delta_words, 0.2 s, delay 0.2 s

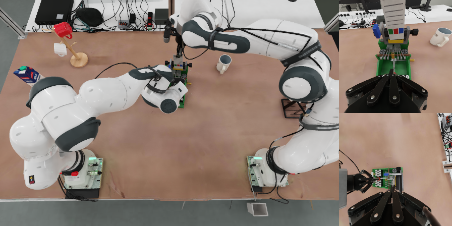R 40 787 635, -16 99 1, 13 1 99, 2. L 16 942 516, 8 74 66, 99 0 -13, 0. Camera 1054, -1 94 35, 100 1 0

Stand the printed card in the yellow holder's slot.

R left 2 down 3 away 3 ccw 1 close 1 L right 0 tipaway 0 open 1
